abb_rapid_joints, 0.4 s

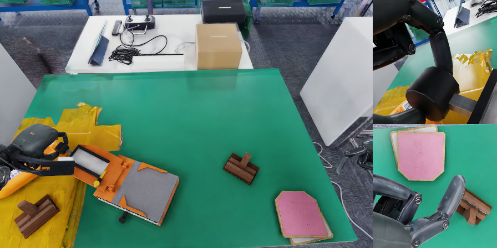R joints -26 -79 18 -104 -46 57 14, 291 -343 354, -47 53 -70, 88 31 -35, 62, tips 91 120 71, 58 149 148, 33 95 74, 11 104 76, -11 113 68. L joints -33 33 -24 -64 -59 -11 -22, 502 364 130, 29 -10 -95, -78 56 -29, 28, tips 47 -126 88, 4 -135 148, -10 -96 73, -31 -98 75, -50 -97 68. Camera 153 -23 734, 59 -2 -81, -2 -100 1
T_ROB_R: MoveAbsJ [-25.9,-79.1,17.9,-104.5,-46.1,56.9,14.4], vmax, fine, tool0;
T_ROB_R: g_MoveTo 62.5;
T_ROB_R: Set_thumb [90.6,120.3,70.8];
T_ROB_R: Set_index [57.8,148.8,147.7];
T_ROB_R: Set_middle [32.8,95.5,73.9];
T_ROB_R: Set_ring [10.8,104.2,76.2];
T_ROB_R: Set_little [-11.4,113.3,67.6];
T_ROB_L: MoveAbsJ [-32.8,32.5,-23.6,-63.8,-58.7,-11.2,-22.3], vmax, fine, tool0;
T_ROB_L: g_MoveTo 28.0;
T_ROB_L: Set_thumb [46.9,-126.5,88.1];
T_ROB_L: Set_index [3.7,-134.7,148.4];
T_ROB_L: Set_middle [-10.3,-96.1,73.4];
T_ROB_L: Set_ring [-30.9,-97.6,74.9];
T_ROB_L: Set_little [-50.1,-97.2,68.2];

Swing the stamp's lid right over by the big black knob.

T_ROB_R: g_MoveTo 61.3;
T_ROB_R: Set_thumb [90.7,120.1,70.9];
T_ROB_R: Set_index [57.9,149.4,147.8];
T_ROB_L: MoveAbsJ [-35.5,26.4,-27.3,-45.0,-63.6,2.9,-24.5], vmax, fine, tool0;
T_ROB_L: g_MoveTo 14.3;
T_ROB_L: Set_thumb [47.0,-126.4,88.4];
T_ROB_L: Set_index [3.7,-135.0,148.5];
